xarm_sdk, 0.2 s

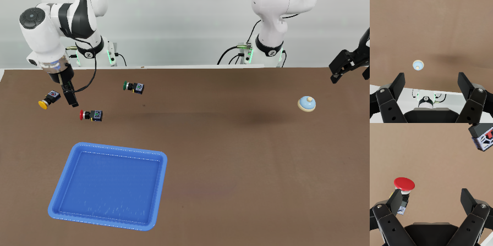R 345 -402 68, 1 0 -100, -93 -36 -1, 87. L 520 431 336, -8 -2 -100, 12 -99 1, 87. Camera 1014 -17 884, -55 2 -83, 3 100 1
right.set_servo_cartesian([345.3, -402.4, 67.7, -179.4, -0.4, -68.7])
right.set_gripper_position(843)
left.set_servo_cartesian([520.1, 430.5, 336.4, 179.6, 4.6, 7.0])
left.set_gripper_position(848)

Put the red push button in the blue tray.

right.set_servo_cartesian([374.4, -377.0, 64.6, -180.2, 0.3, -89.5])
right.set_gripper_position(850)
